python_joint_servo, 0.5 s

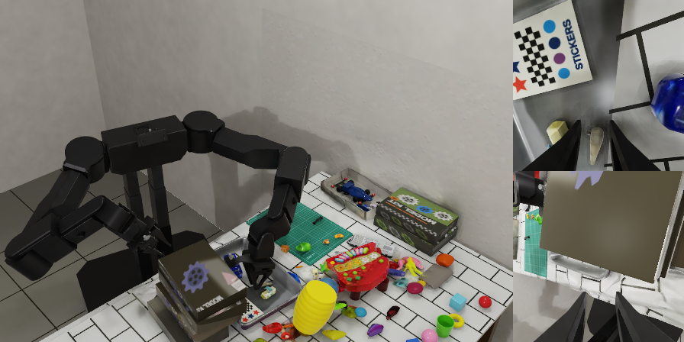R joints -69 39 50 -122 -107 -62 65, 515 -81 156, 22 64 -74, 28 -77 -58, 29. L joints 85 -34 -90 74 66 -50 -60, 639 148 23, 16 -21 -96, -99 3 -17, 28. Torso joints 160. Base. Camera 1679 -366 1225, -74 37 -56, 45 89 0
right.servo_j([-1.196, 0.681, 0.872, -2.137, -1.872, -1.083, 1.131])
right.gripper.move(0.029)
left.servo_j([1.477, -0.596, -1.573, 1.287, 1.159, -0.865, -1.043])
left.gripper.move(0.028)
torso.move(0.160)
base.move(0.000, 0.000, 0.000)

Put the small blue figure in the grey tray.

right.gripper.move(0.030)
left.servo_j([1.476, -0.594, -1.570, 1.292, 1.158, -0.865, -1.043])
left.gripper.move(0.029)
